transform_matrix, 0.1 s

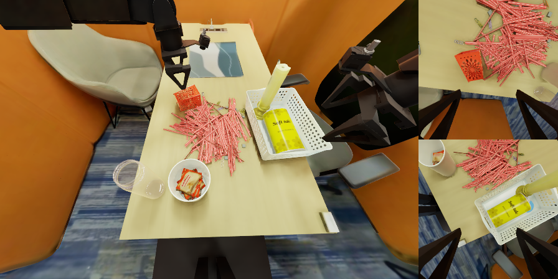R 400 -245 220, 15 34 -93, 91 -42 -1, 99. L 625 106 167, -6 -9 -99, -97 -22 8, 99. Base. Camera 221 24 444, 51 -2 -86, -2 -100 1
right matrix: 0.388 0.909 0.151 0.400 0.842 -0.416 0.343 -0.245 0.374 -0.006 -0.927 0.220; gripper: 0.099
left matrix: 0.227 -0.972 -0.064 0.625 -0.971 -0.222 -0.085 0.106 0.068 0.081 -0.994 0.167; gripper: 0.099
base: 0.000 0.000 0.000

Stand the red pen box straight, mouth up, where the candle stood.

right matrix: 0.389 0.909 0.150 0.400 0.842 -0.416 0.342 -0.245 0.374 -0.007 -0.928 0.220; gripper: 0.100
left matrix: 0.268 -0.962 -0.057 0.646 -0.963 -0.269 0.005 0.102 -0.021 0.054 -0.998 0.160; gripper: 0.100
